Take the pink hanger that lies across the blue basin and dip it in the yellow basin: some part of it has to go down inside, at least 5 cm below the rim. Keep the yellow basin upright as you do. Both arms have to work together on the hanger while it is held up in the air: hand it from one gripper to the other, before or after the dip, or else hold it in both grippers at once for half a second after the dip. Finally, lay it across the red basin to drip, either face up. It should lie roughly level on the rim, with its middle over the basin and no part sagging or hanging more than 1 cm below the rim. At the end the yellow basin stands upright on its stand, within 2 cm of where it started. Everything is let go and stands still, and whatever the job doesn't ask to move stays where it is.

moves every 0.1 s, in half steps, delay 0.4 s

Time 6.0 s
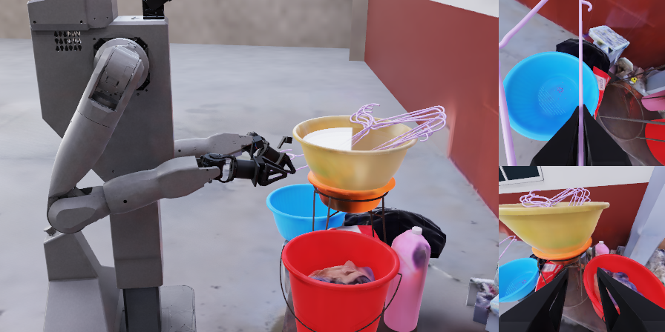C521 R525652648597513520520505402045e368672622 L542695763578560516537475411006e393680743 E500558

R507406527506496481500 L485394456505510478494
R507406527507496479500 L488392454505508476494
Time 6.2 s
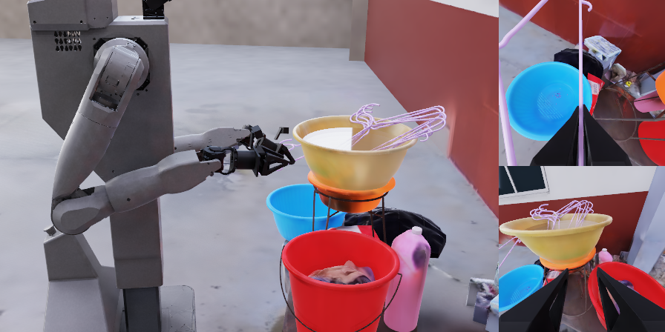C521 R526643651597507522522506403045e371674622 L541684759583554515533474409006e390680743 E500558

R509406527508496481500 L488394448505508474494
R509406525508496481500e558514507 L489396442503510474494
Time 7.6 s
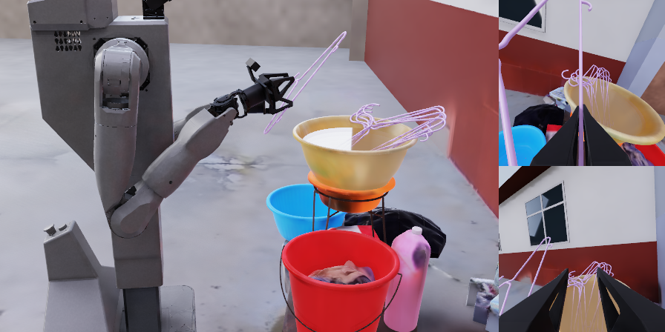C521 R529582670587460529536510407045e408681631 L535616718600492495493477403006e395680750 E500558

R505410523506496481500 L509418416507514465494
R505412523506496481500 L509420416507512465494e571490477
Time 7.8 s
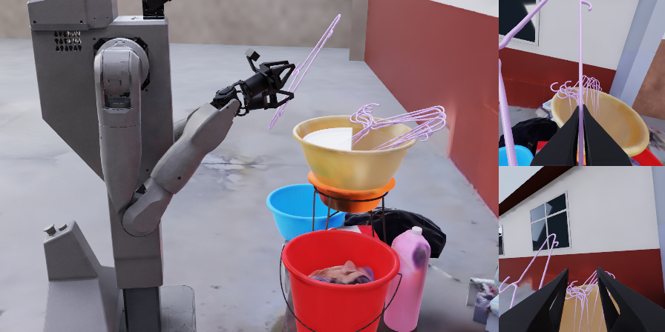C521 R530574672584454530538509408045e416680633 L535607709597479490486481403006e400680750 E500558

R504432519506498487500 L507434430504510470494
R502446514505498491500e559484499 L507450448503508478494
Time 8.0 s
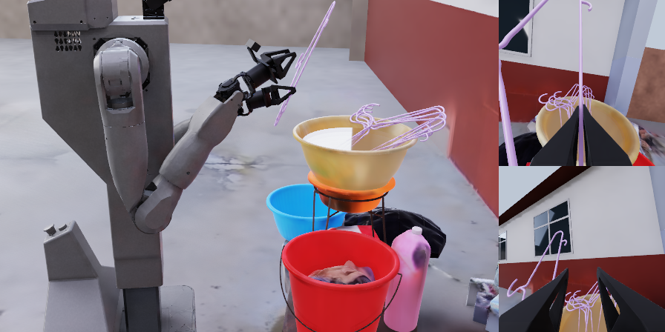C521 R530565675580448530540510409045e424679636 L536600701594468484479486403006e406679750 E500558

R501470506503500494500e536490486 L505474474501504490494
R502490502 L503490490
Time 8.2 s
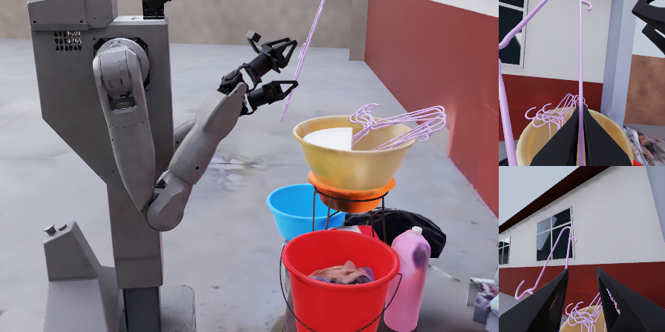C521 R531557678577443530541508409045e433678637 L537593693588458479473491404006e412678750 E500558

hold
hold
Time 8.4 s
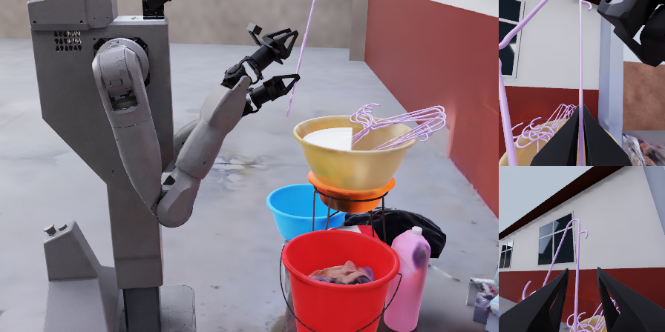C521 R531551680574439529543509410045e438676639 L537587686583450476469495405006e418678747 E500558

hold
R518488504
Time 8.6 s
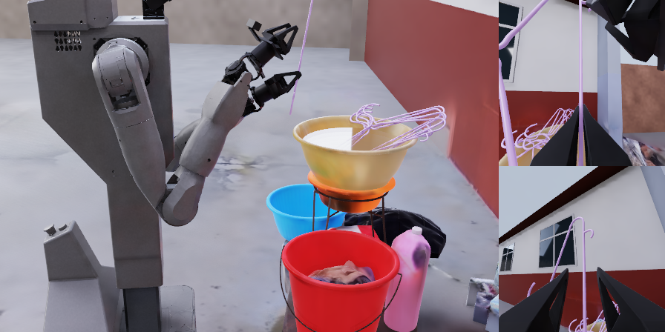C521 R531548680573438529543509410045e442675638 L538585684581448475468497405006e420677747 E500558

R535476510498498502500
R554456519
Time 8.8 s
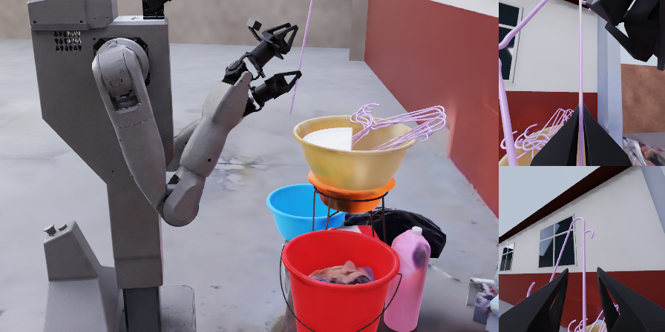C521 R531548680573438529543508410045e442675638 L538585684581448475468497405006e420677747 E500558

R560440518e595458512
R550448518e584460503
R537458513
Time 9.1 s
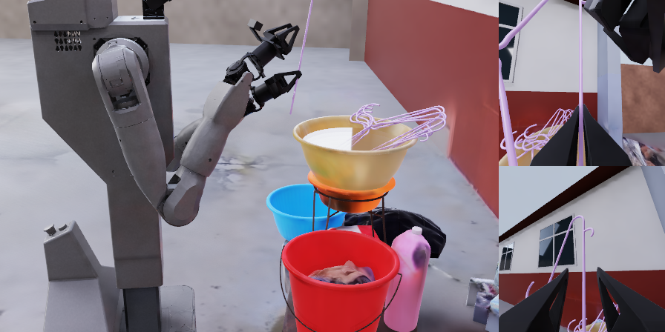C521 R533548681573439530543508410045e444674638 L538584684581448475468497405006e420677747 E500558

R519480508498500500460
R505492505500498500460
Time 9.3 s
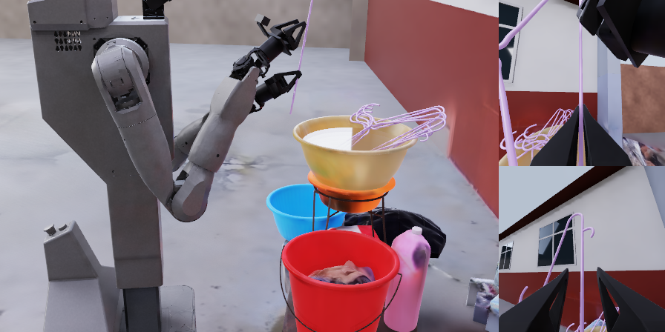C521 R539544683573439530543508410045e451671640 L538584684581448475468497405006e420677747 E500558

R500498502500498500468
R500500502500500500489
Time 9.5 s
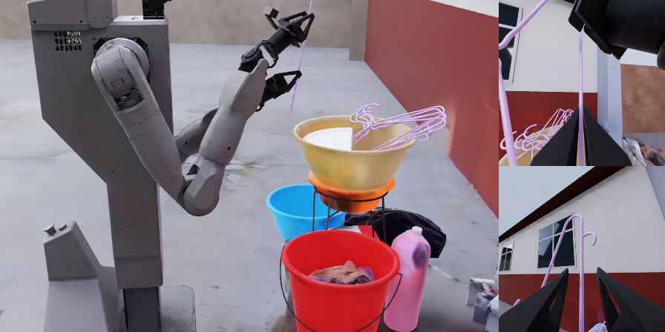C521 R544539684573439530543508410045e458668641 L538584684581448475468497405006e420677747 E500558

R500500500500500500494
R500500502500500500494
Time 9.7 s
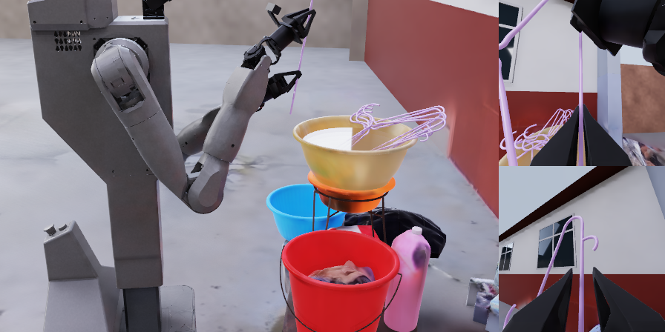C521 R545538685573438530543508410021e461666641 L538584684581448475468497405006e420677747 E500558

R500500500500500500494
hold
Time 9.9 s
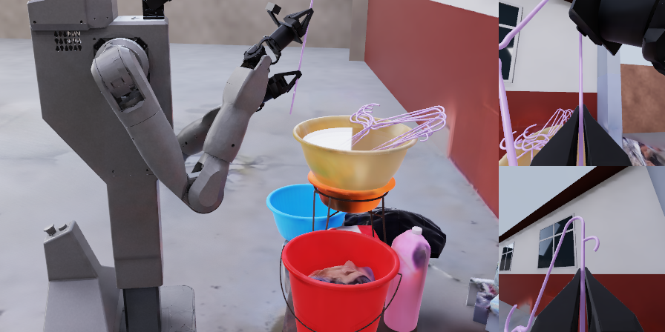C521 R545537685573438530544508410006e461666641 L538584684581448475468497405006e420677747 E500558

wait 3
L500500500500500500518
L498500500500500500518
L500500500500500500516
hold
hold
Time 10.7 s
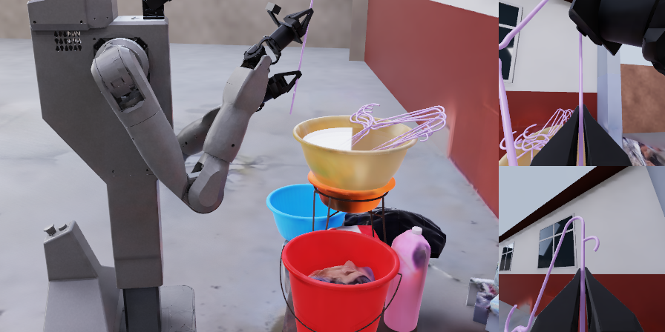C521 R545537685573438530544508410006e461666641 L538584684581448475468497405007e420677747 E500558

hold
hold
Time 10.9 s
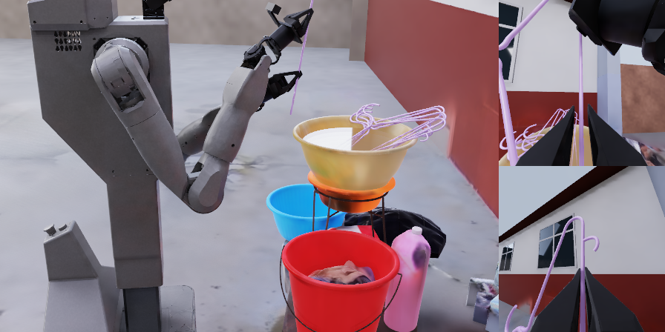C521 R545537685573438530544508410006e461666641 L538584684581448475468497405022e420677747 E500558

L483510506500500500522
L468520510500500500522
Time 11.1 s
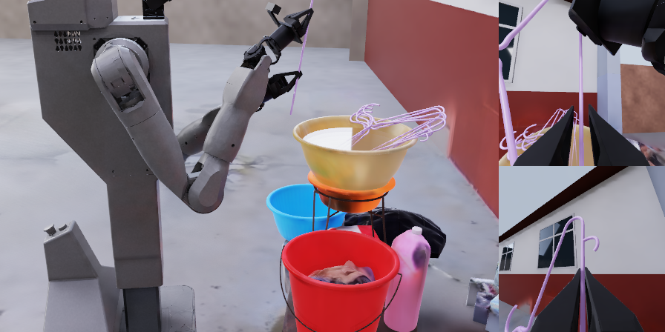C521 R545537685573438530544508410006e461666641 L538584684581448474468497405024e420677747 E500558

L453534518502500500514
Re508496481 L451544522
R504498497500492498494e512496469 L456544533503498504500
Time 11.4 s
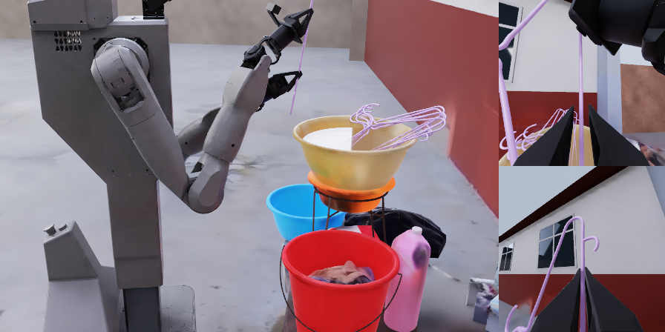C521 R545537685573438530544508410006e461666641 L538585684581448475468496405028e420677747 E500558

R507498493499486494494 L463544540503498508500
R517494478501476490494 L472538545505498511500
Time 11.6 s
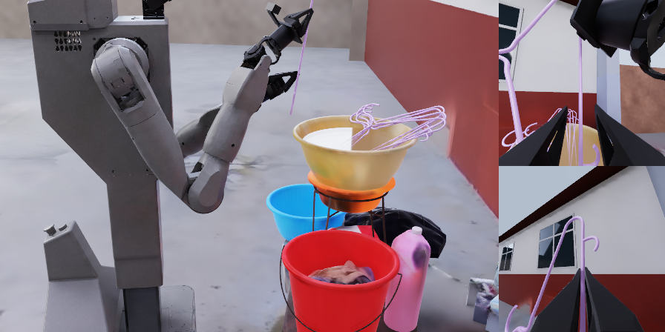C521 R545537685573438530544508410006e461666641 L534586685581447474468496405044e416678748 E500558

R519492474502468488494 L482536550505498511500
R533494460502468488494 L488534549505498511500
